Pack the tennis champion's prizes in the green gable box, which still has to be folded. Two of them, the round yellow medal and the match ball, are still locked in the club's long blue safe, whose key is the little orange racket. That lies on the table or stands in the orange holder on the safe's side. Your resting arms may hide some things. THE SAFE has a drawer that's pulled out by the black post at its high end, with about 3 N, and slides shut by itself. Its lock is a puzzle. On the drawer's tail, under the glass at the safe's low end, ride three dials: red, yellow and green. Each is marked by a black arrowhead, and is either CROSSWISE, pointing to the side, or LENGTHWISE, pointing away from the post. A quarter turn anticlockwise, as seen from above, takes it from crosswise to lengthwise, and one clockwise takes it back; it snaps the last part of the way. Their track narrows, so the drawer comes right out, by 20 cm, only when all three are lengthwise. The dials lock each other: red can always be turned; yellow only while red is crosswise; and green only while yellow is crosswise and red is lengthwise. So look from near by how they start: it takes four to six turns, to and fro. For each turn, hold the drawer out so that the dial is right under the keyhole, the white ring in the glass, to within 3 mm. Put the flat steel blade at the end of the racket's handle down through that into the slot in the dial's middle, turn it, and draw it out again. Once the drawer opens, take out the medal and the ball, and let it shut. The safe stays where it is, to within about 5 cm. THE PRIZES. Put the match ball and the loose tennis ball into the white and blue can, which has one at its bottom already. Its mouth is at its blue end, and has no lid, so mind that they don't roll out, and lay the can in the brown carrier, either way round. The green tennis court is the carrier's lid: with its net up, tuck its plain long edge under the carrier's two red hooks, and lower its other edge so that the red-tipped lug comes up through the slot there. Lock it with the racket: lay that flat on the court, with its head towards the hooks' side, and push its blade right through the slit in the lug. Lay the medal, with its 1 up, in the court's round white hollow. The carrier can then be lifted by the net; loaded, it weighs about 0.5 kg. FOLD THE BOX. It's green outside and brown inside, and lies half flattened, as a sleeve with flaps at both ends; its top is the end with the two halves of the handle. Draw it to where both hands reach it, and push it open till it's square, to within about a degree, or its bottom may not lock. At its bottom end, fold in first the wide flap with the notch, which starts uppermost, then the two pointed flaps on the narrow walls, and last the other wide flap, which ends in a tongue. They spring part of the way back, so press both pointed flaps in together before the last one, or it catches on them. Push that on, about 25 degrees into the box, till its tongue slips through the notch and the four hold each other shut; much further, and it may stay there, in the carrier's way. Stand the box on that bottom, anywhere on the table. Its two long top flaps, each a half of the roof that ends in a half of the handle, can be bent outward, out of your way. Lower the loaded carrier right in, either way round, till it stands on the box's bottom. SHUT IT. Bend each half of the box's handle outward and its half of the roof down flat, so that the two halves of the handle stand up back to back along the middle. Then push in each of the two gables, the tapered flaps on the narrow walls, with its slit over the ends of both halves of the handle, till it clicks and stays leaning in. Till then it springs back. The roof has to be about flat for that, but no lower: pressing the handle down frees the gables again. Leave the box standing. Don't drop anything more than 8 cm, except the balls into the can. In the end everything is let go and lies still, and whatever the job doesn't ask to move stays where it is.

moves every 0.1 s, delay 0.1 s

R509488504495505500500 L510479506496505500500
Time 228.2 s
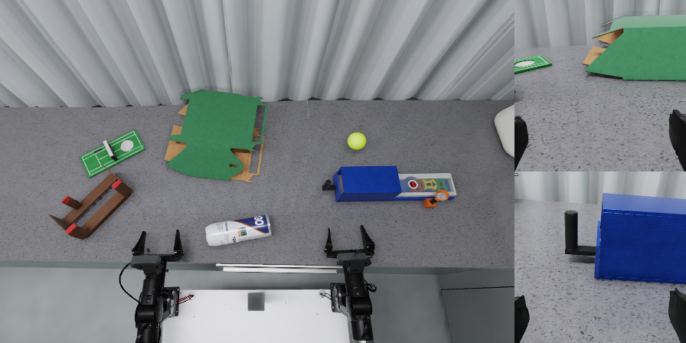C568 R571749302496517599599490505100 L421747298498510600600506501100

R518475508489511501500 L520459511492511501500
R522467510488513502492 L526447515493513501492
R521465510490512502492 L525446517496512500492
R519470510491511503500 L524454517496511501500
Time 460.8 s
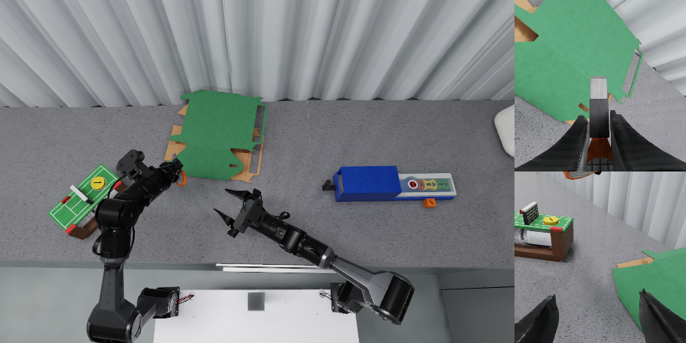C568 R473709313416523549549493587056 L443691332527563573575438525015

R488468509496502523500 L453523507496492513490
R492469507497502520500 L463522507495494510490
R495469509498503520500 L463523507495494510490
R496468511498504521500 L459524507494493510490
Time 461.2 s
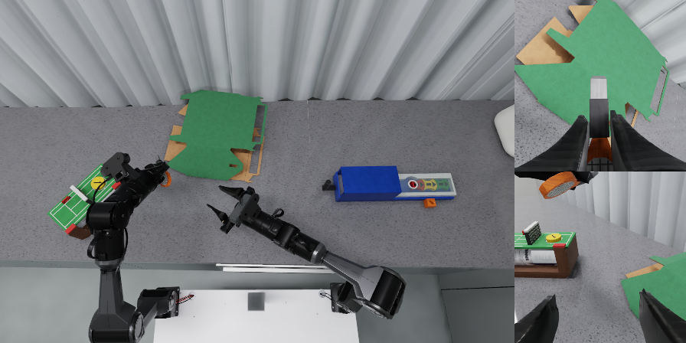C568 R468708316415517550551505586056 L432693332516565574578445531015

R496467514497506523500 L453526508494492512490
R499468511498505520500 L463522508494494510490
R502469513499506520505 L463523509494494509490
R503469516499507520505 L459524510494493510490
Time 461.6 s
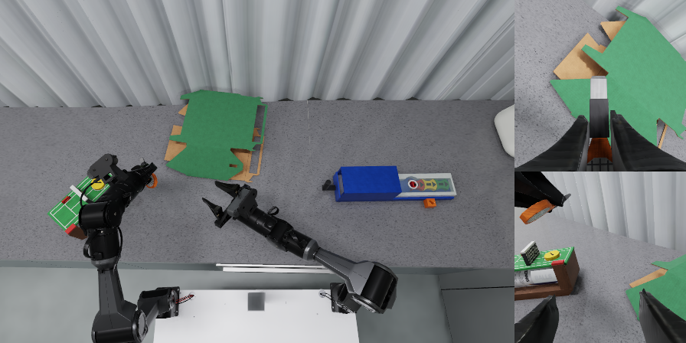C568 R465708320416511553554516583057 L420697332505568574580453538015

R503469519499508522500 L452528511493491511490
R506469515500507519500 L462526511493493509490
R508470516500508519500 L461527512493493508490
R510470518499510519500 L457529512492492509490
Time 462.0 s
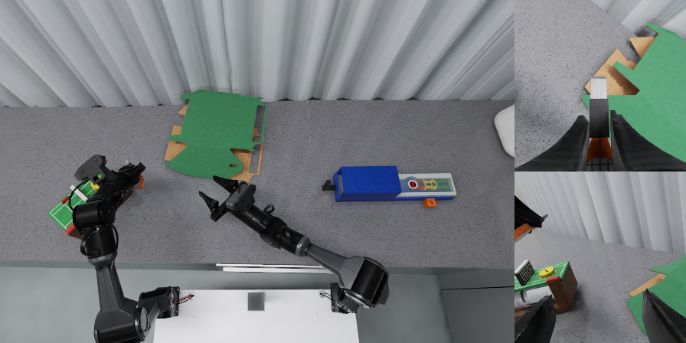C568 R463709325418506557556526578061 L409700333494569572580460545015

R510471521499511520500 L451531511491491510490
R511471516501510517500 L461527510492493508490
R513473516501510517500 L461527504491494508490
R514474518501511517500 L458528499490493508490
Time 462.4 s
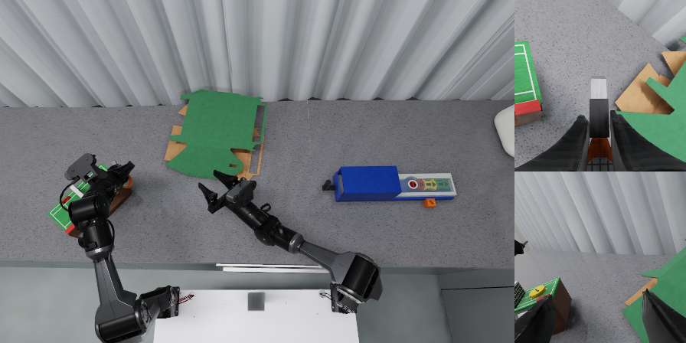C568 R462710331423502564560537571061 L398704334484571568578468553015

R516475521501512518500 L452531495489492508490
R516474516502511515500 L461528497490494507490
R517475516502511515500 L462528494489494506490
R519477518502513515500 L459529491488494506490
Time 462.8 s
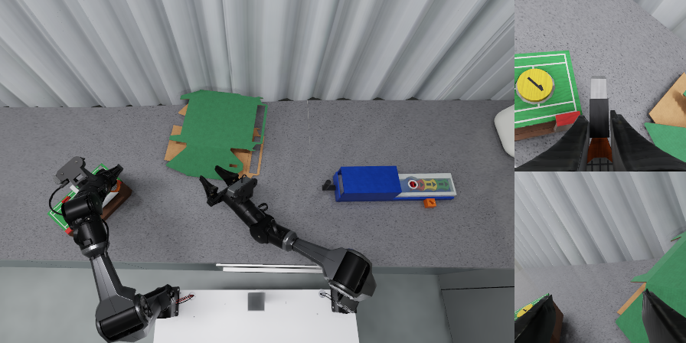C568 R463713336429499571563545564061 L388709332475574562576475560015

R520479520502514515500 L454531488487493506490
R519477515503512513500 L463528490488494505490
R520478515503512512500 L464528487488494505490
R522480516503513512500 L461529483487494505490
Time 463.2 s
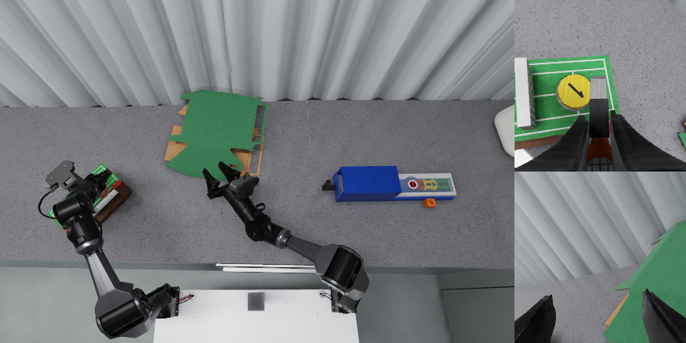C568 R465716343437497578565553554061 L378713328468577555573482566015

R523483518502515512500 L456531479486493505490
R521480513503512511500 L464528484488495504490
R523481512503513510500 L466528482488495504490
R524483512503514509500 L464529478487495504490
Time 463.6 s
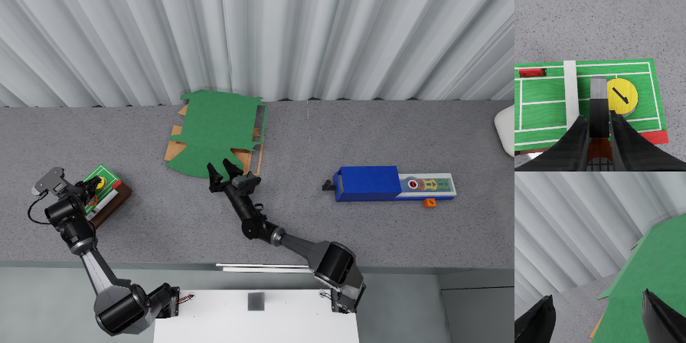C568 R467721348447498585568559544061 L368717323462580547569490572015

R526486514503515509500 L460531473485494504490
R523484510504512508500 L467527478487495503490
R527488511504515508500 L473533481488496502490
R531493514503518508500 L476541482489497502490
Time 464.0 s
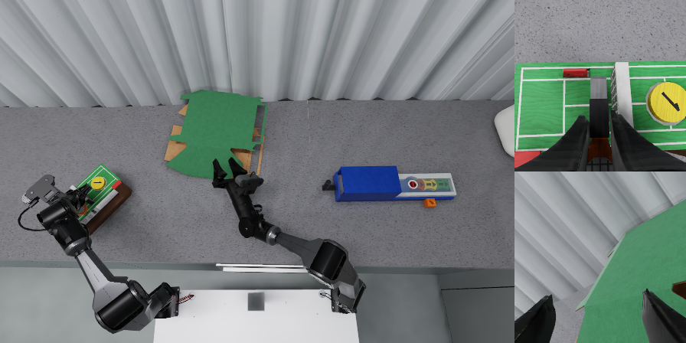C568 R471726353458499591571563533061 L359722316457582539565497576015

R528489512503516508500 L481539485489498501490
R527491509502515507500 L487529490491499500490
R527491507502514506500 L492518495494500500490
R528493507502515505500 L495513496495500500490
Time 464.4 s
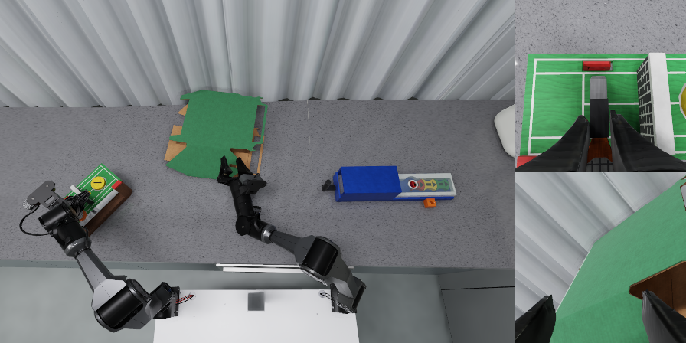C568 R477733357473502596572567519061 L356729314456583535563500578015

R529496507501515505500 L497514497495500499490
R528496505501515504500 L498514497495500499490
R526493503502513504500 L498513497496500498490
R522489501503511503500 L498513497496500498490
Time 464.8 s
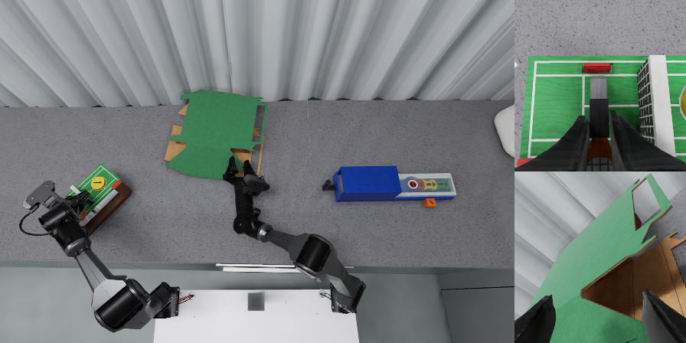C568 R484742360487508599572569504061 L356729314456583535563500578015

R517481500504508502500 L498513496495500499490
R514479500505507502500 L497513496495500499490
R514479500505506502500 L497512496495500499490
R514480500505506502500 L497512496495500499490
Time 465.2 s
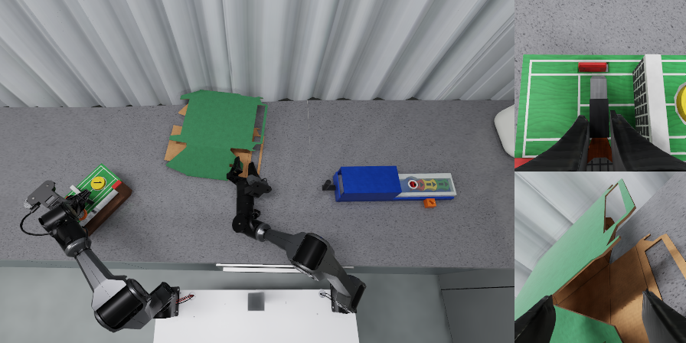C568 R488745361495510599572569496061 L356729314457583536563498578014

R513480500505505502500 L497512496495500499490
R512479500505505502500 L497512496495500499490
R512479499505505502500 L497512496495500499490
R512479500505506502500 L497512496495500499490
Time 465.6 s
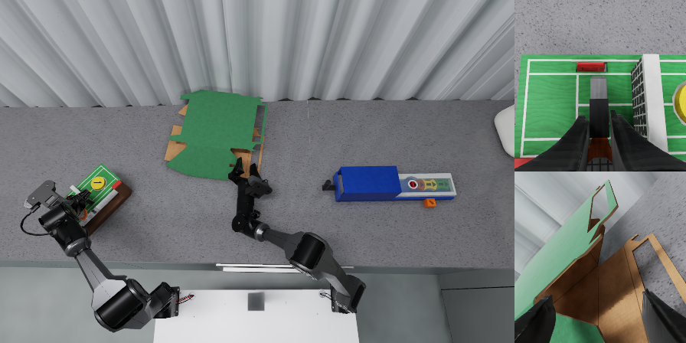C568 R489748361499512599571570492061 L357729315458583537563498578014

R511476499506504501500 L497512496495500500490
R509474499506503501500 L497512496495500500490
R507473499506502501500 L496512495495500500490
R507472499506502501500 L496512495495500500490
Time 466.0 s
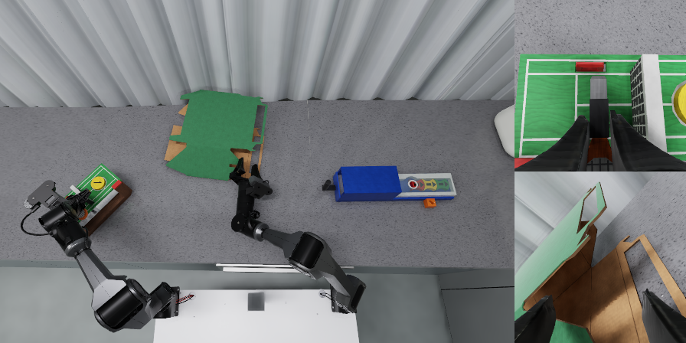C568 R491749361502513599571570489061 L357729315458583537563497578014

R507472499507502500500 L496512495495500500490
R507472499507501500500 L496512495495500500490
R506472499507501500500 L497512495495500500490
R506472499506501501500 L497512495495500499490
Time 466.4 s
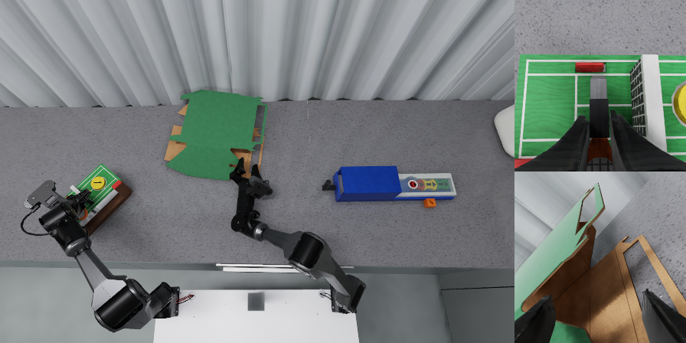C568 R491749361502513599571570489061 L357729315458583537563497578014

R506472499506501501500 L497511495495500499490
R506472499507501500500 L497511495495500500490
R506472499507501500500 L496511495495500500490
R506472499506501501500 L496511495495500500490
R506472499506501501500 L496511494494500500490
R506472499507501500500 L496511494494500500490
R500500500500500500500 L500500500500500500490
hold
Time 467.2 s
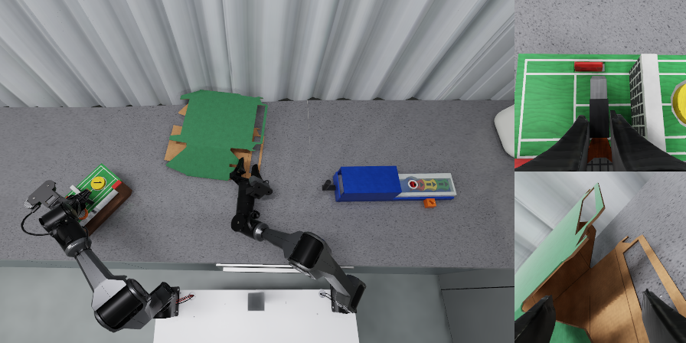C568 R491750362503513599571570489061 L357729315458583537563497578014

R501494500 L499502499
R502488499 L497504498
R502488499 L496506497497500500490
R502488499 L496507497496500500490
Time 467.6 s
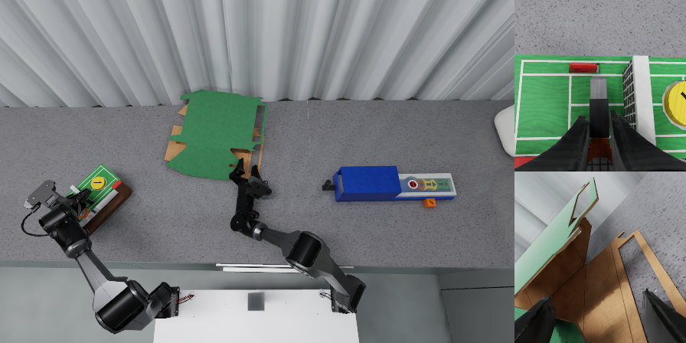C568 R490752362503514599571569488061 L358728316459582540563495577014

R502488499 L496507497496500501490
R502488499 L496505498497500501490
R502488499 L498503499499500500490
R502489499 L499501499
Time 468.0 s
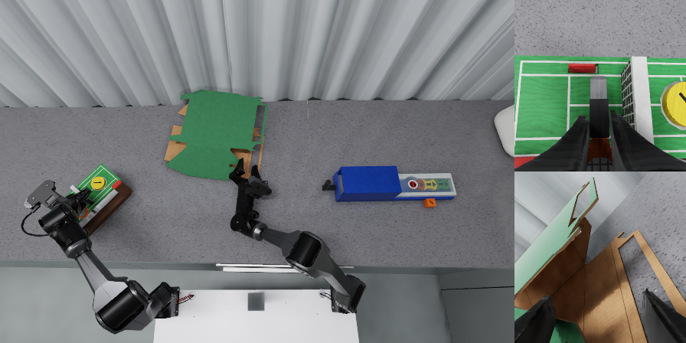C568 R490752362503514599571569488061 L358727316459582540563494577014

R502490499 L499503499
R502490499 L497505498
R502491499 L496507497497499500490
R502491499 L496507497497499500490
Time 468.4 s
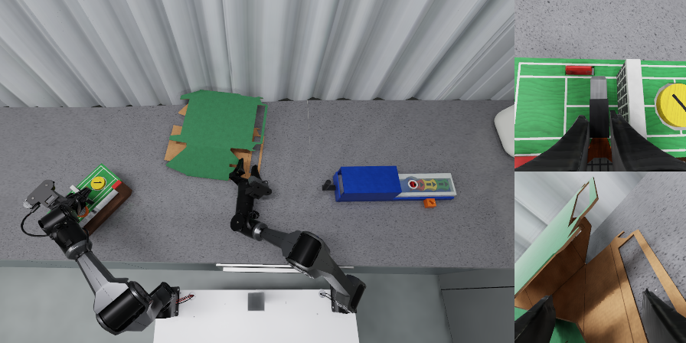C568 R490752362503515599571569488061 L358726316459581542563492577014

R502490499 L497507497497500500490
R502490499 L497507497497500500490
R502491499 L496508497496500500490
R502491499 L496509497496500501490
R502491499 L496509497496500501490
R502490499 L496509497496500500490
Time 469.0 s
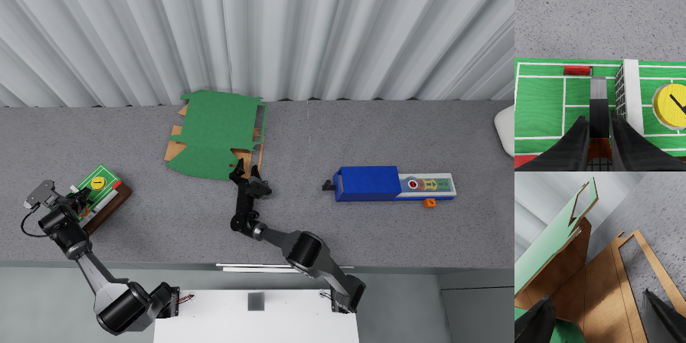C568 R490752362503515599571569488061 L359725316459580543563492577014

R502490499 L495510497496500500490
R501491499 L496510497496500500490
R501491500 L496510497495500500490
R502491500 L496510497495500500490
R501493500 L496510497496500500490
R500498500501500500500 L496510497496500500490
R500500500 L496510497495500500490
L496510497495500500490
L496510497496500500490
L495510496496499500490
L495510496495500500490
L496510497495500500490
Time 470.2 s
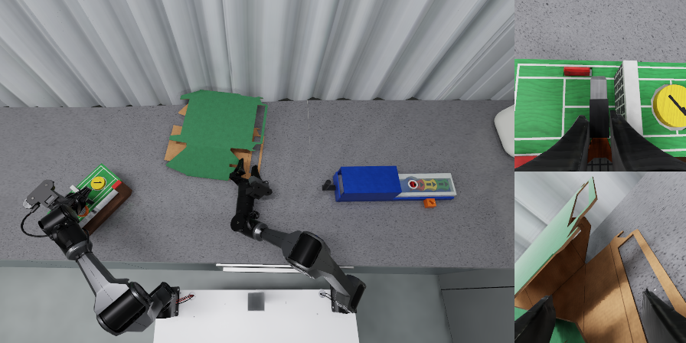C568 R491752362503515599570570488061 L359725316458580543563492577014

L496510497495500500490
L496510497496500500490
L495510496496500500490
L496510497495500500490
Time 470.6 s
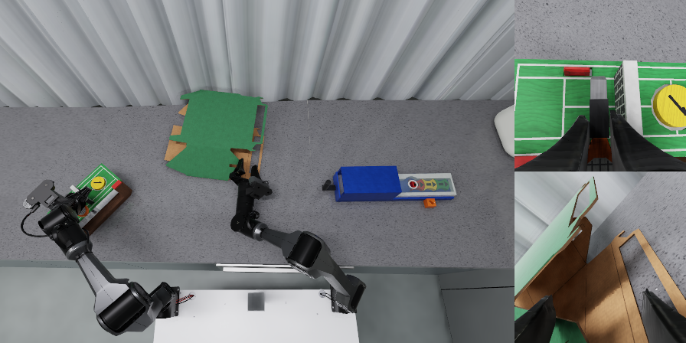C568 R490752362502514599570570488061 L359725316458580543563492577014

L496510497495500500490
L496510497496500500490
L495510496496499500490
L495510496495499500490
L496510497495500500490
R502492500 L493517494492500500490
R503487499502500500500 L490522491489499500490
R504483499 L489525489488500500490
R503483500 L490525490488500500490
R502480500504500501500 L493522492490500499490
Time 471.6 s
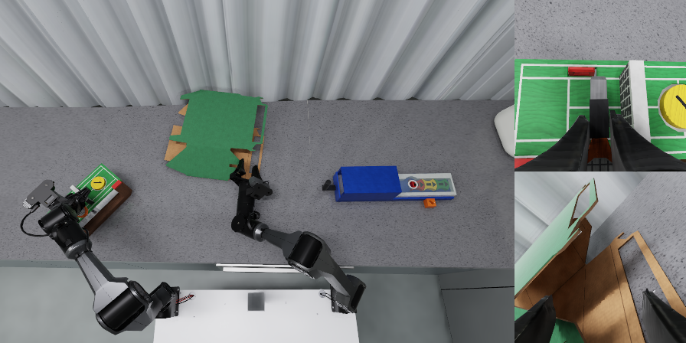C568 R491751361502514599571569488061 L358727316458581541563494577014

R503480500504500501500 L494519492491500499490
R503479500504501502500 L495518492492500499490
R503478501504501502500 L496517493492500499490
R503478501504500502500 L495517493492500499490
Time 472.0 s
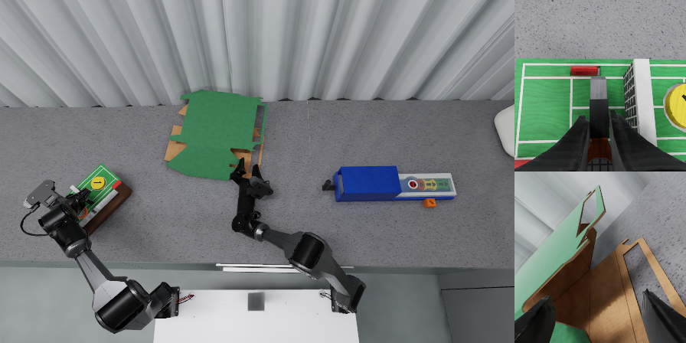C568 R491749361503512599571569490061 L357727316458582540563495577014

R503478501504500502500 L495517493492500499490
R502481501503500502500 L496517493492500499490
R502485501 L496517492492500499490
R502487501 L496517493492500499490
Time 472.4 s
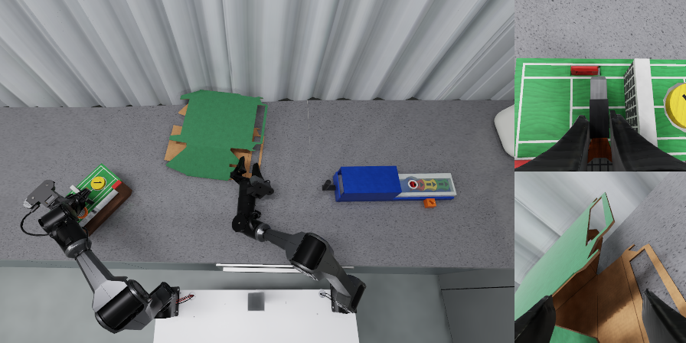C568 R492746361502511599571570491061 L357728316458582540563495577014

R502488501 L496517493492500499490
R502488501 L496517493492500499490
R502488501 L495517492492499499490
R502488501 L495517492492499499490
R502488501 L497514494494499499490
R502490501 L498512495495500499490
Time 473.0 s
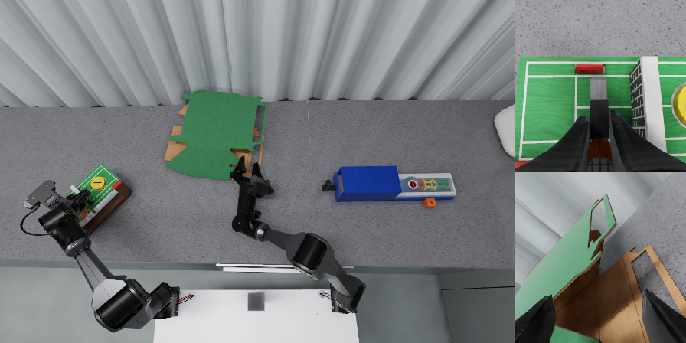C568 R492745361502510599570571491061 L356729315458582537563497577014

R502494501 L498511495495500499490
R501497502 L498511495495500499490
R501498502 L498511495495500499490
R501498502 L498511495495500499490
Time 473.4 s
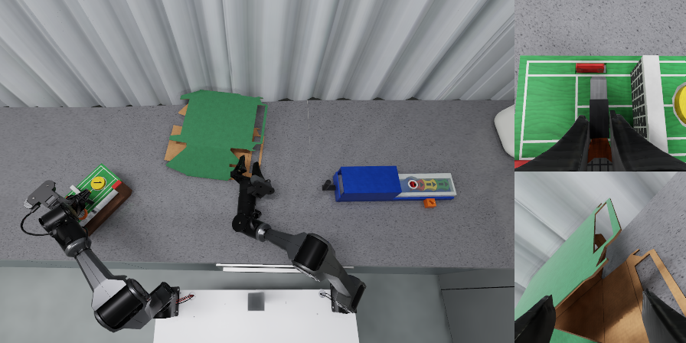C568 R492743361502509600570571492061 L356729315458583537563498577014

R501498502 L498510495495500499490
R501498502 L499509496496500499490
R501498501 L499506497
R500498501 L499504498
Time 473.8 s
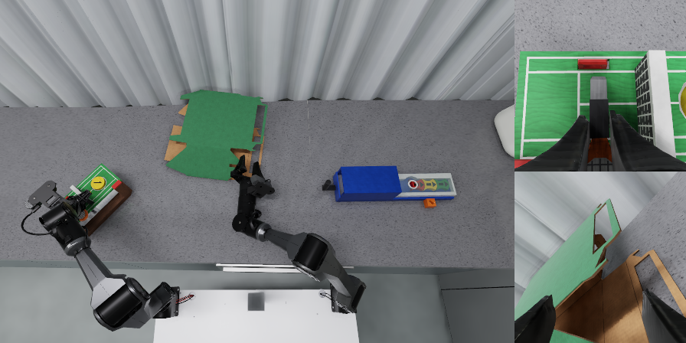C568 R492743361502509600570571492061 L356731314458584535563499577014

L499504498
L499503498
L499503498
L499503498
L499503498
L499503498
L500503498
L500502498
hold
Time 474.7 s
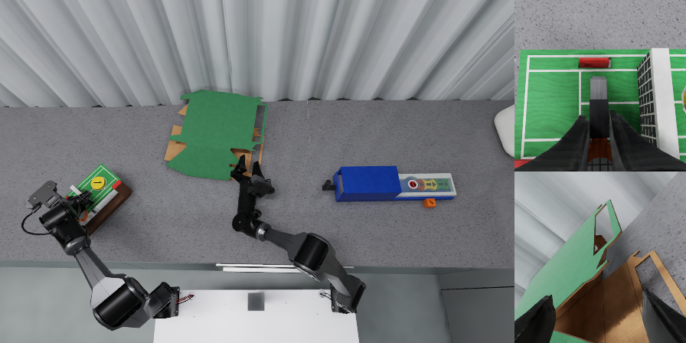C568 R492743361502509600570571492061 L356731314458584534563500577014

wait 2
R503498514503503499500 L496506502501500502490
R506495527506505498500 L492511504502500503490
R506497524505504497500 L492509505503500503490
R505501523504504497500 L493507506503500503490
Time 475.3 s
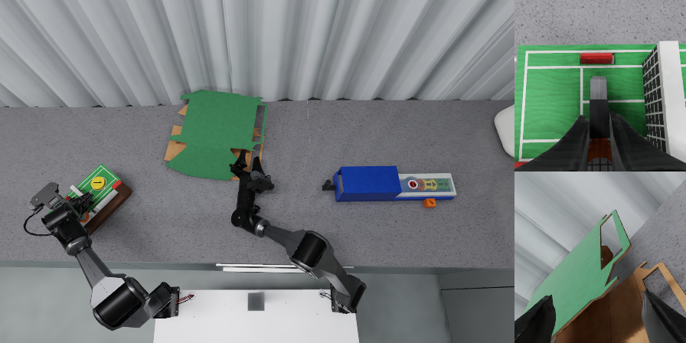C568 R493741366505505600570571493061 L355734314458584534563501577014

R503502522503503498500 L494505505503500503490
R501501518502502498500 L495503505502500502490
R502501517502502498500 L496501504502499501514
R501501515502502499500 L497498503502499501509
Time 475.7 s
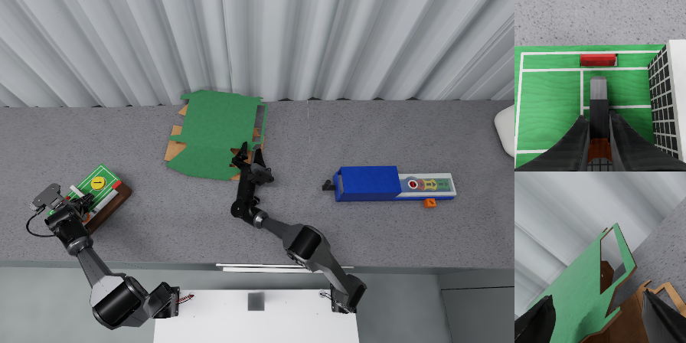C568 R494740373509501600571570493061 L354737314457584534564501577015

R500501514 L497497503503499501505
R500502512502501499500 L498497503503499502500
R500501507 L498497503
R498499504500500500491 L498498503
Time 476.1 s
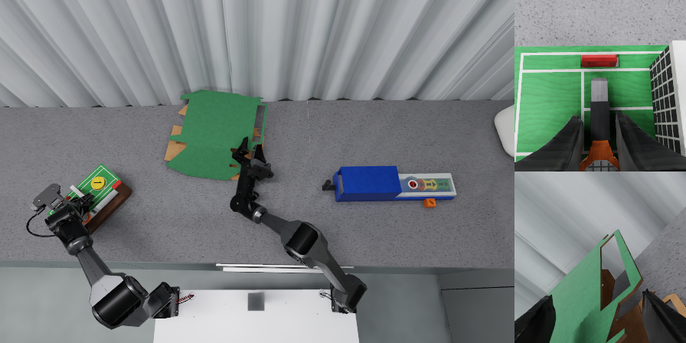C568 R495740378512498599571570493061 L354738314457583534563501577023

R496496501500499500491 L498498503
R496495501500499500495 L499498503
R496497500499499500487 L499498503
R496496500499499500488 L499498502
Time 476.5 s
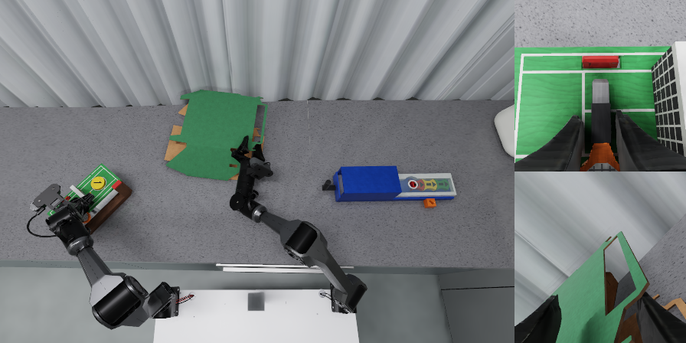C568 R494739379512497599571570494050 L354738315456583535563501577023

R497499500499500500460 L500499501501500500478
R497501499498500501460 L500499502501500500478
R498503499498500501474 L500499502501500500488
R498504499498499501494 L500498502501500500488
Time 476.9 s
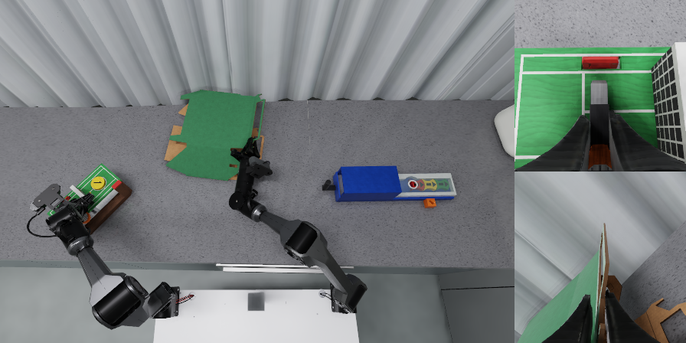C568 R494738379512497599572569493005 L354738315456583535563501577013

R497504498 L500499502501500500488
R497504499 L500499502
R497504499 L500499502
R497503499 L500499502
R497503499 L500498502
R497504498 L500498502
R497504499 L500499501
R497504499
R497503498 L500499502
R497503499 L500499501
R497504499
R497504499 L499499504
R497503499 L497498506
R497503499 L495498507
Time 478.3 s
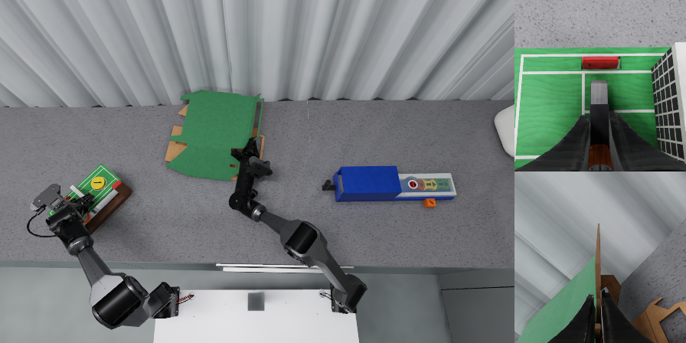C568 R494738379512497599572569493002 L353738315456583535563501577013

R497504498 L494498508
R497504498 L493498508
R497504499 L493498508
R497504499 L495498506
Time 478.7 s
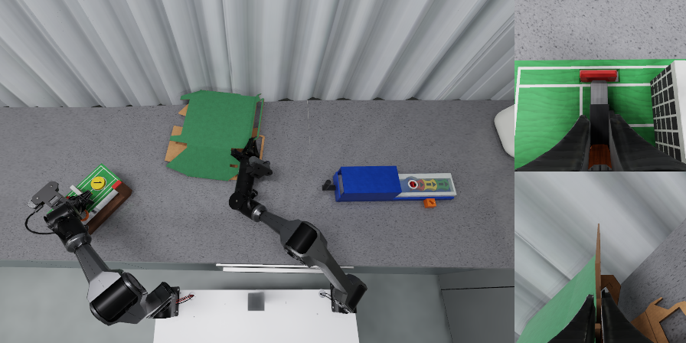C568 R494738379512497599572569493002 L352738317456583535563501577013

R497503499 L495498505
R497503499 L494498505
R497503498 L495498505
R497504499 L497498503
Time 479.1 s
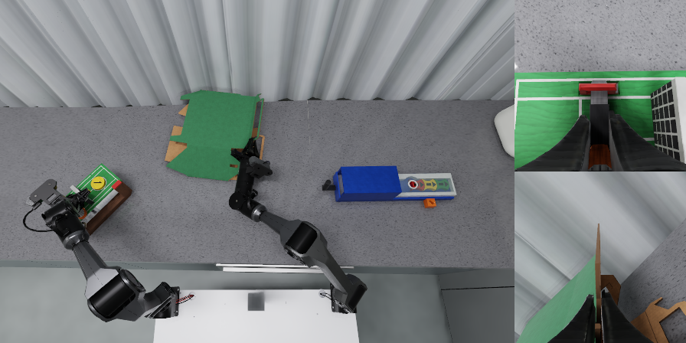C568 R494738379512497599572569493002 L350738318456583535563501577013

R497503499 L499498501
R497503498
R497504498
R497504499
R497504499
R497504499
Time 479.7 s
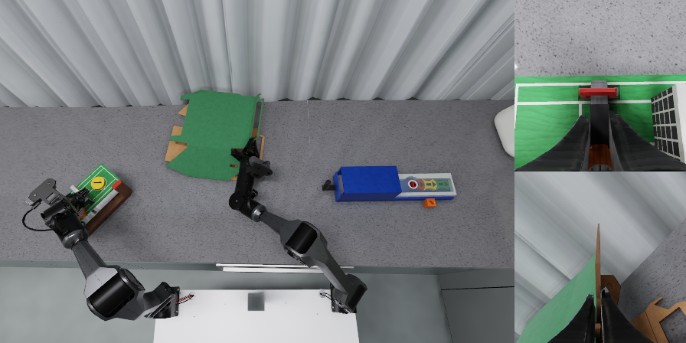C568 R494738379512497599572569493002 L349738319456583535563501577013

R497504499
R497503498
R497503499
R497503499
R497503499
R497503499
R497503499
R497502499
R497502499
R497502499
R503504501499494500499 L499500501
R508506504499489500499 L498499502
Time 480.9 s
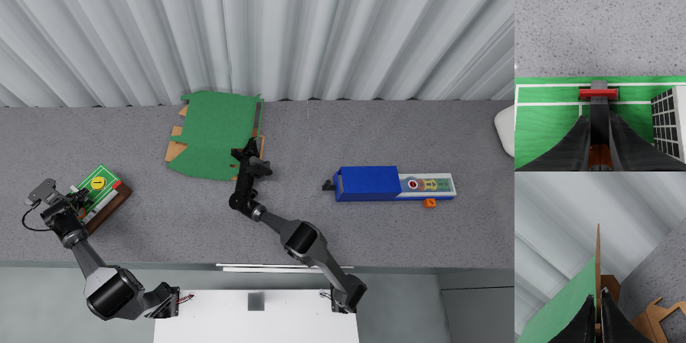C568 R494738379512498599572569493002 L349738319456583535563501577013

R513504508499485500499 L497500503
R516501511500484501499 L497500503
R516498512501484501499 L498499502
R516497512502485502499
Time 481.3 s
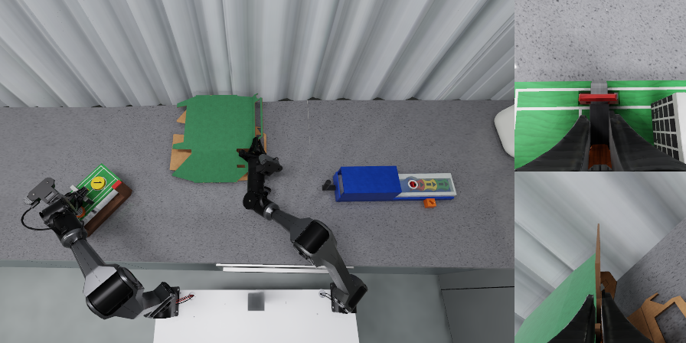C568 R499740381496499600571570503002 L349738319456583535563501578013

R515495512502485502499
R514493512503485503499
R513492511503485503499 L499500501501500501514
R512490511503485504499 L499500501501500501514
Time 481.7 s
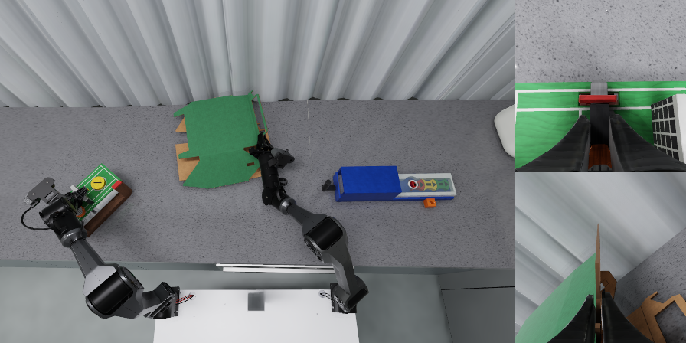C568 R503740385478499597569571517002 L349738319456583535563501578014

R510488510503485504499 L499500501500500501511
R509487509504485505499
R508486508504484506499 L502485499
R507484508504484507499 L504471497
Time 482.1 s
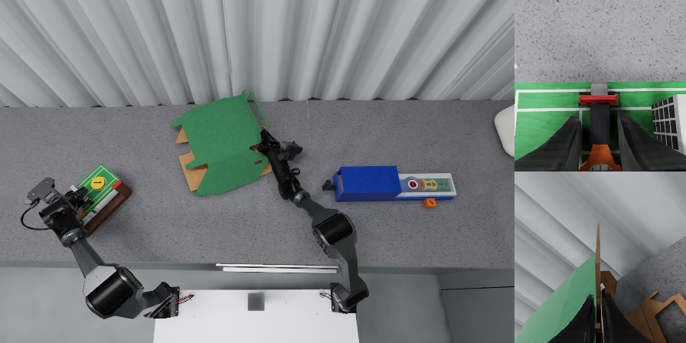C568 R505740389459498591563571530002 L348737319456583535563501578025

R506485508503486507499 L507461494
R505484509503487507499 L509457492
R505483508503491507499 L509464492
R505483508503491508499 L511465495502502501500
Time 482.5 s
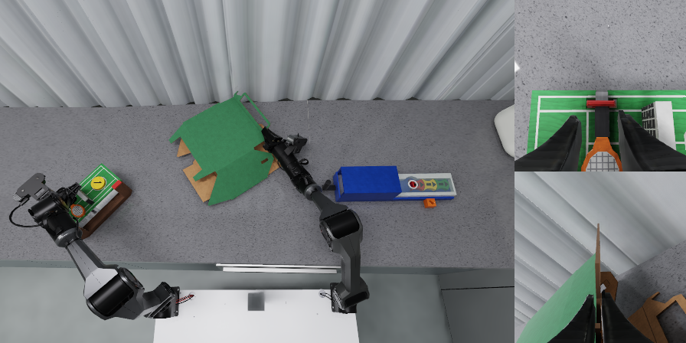C568 R505740390443499582556572541002 L349725318455582535562501578026

R504482508503491509499 L513463497503502502500
R505482508503492509499 L513465499503502502500
R505481506503496509499 L519475512504506501500
R505481505503499510499 L524487525504510499500
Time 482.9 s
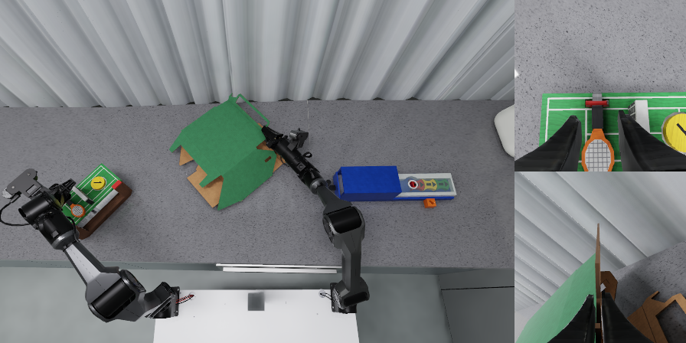C568 R505740391433499574551572547002 L352714318454580538564500577026

R505481505503501510499 L528494534503512498500
R506481505503502510499 L521497527502509498500
R507481506503503510499 L522501528503509499506
R507480506503503510499 L525502530505510499506
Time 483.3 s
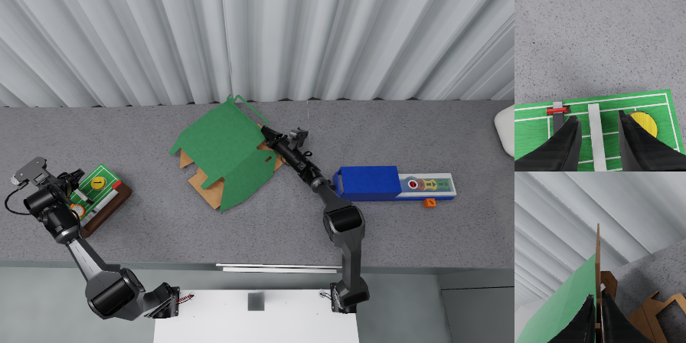C568 R504740391431499573550572548002 L359711326459579546571496570027

R508481506503503510499 L529501536507512500500
R508480506503503510499 L522501530506510500500
R508481506503503510499 L524501530506510500500
R508480506503503509499 L527501532507510500500
